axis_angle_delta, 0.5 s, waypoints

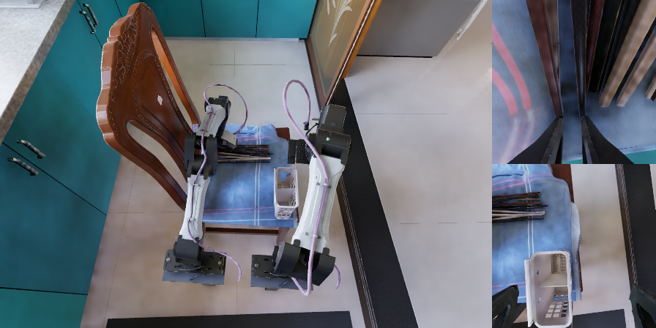R 282 -201 311, 46 -1 -89, -2 -100 0, 90. L 489 149 27, -6 26 -96, -100 -1 6, 15. Camera -140 -36 970, 50 3 -87, 6 -100 0

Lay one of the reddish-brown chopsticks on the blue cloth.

left position: 1.4 0.3 -0.3; rotation: 0.09 -0.97 0.23 2.7; gripper: 1.4
